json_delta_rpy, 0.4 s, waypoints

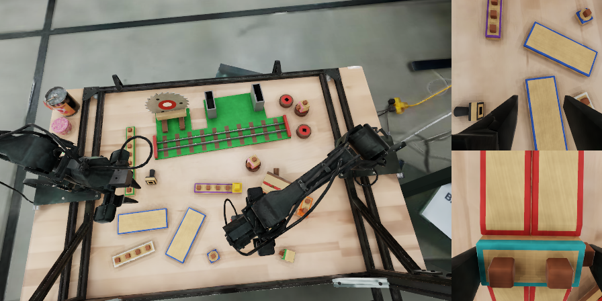R -185 -108 61, 0 0 -100, 100 6 0, 74. L -93 227 188, -19 -49 -85, -98 12 15, 36. Camera -261 -15 890, 36 -2 -93, -9 -100 -2

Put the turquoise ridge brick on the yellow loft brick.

{"right": {"position": {"x": 1.1, "y": -1.8, "z": -9.3}, "rotation": {"roll": -0.6, "pitch": -0.3, "yaw": 0.0}, "grip": 0.42}, "left": {"position": {"x": 0.1, "y": -0.2, "z": 0.2}}}
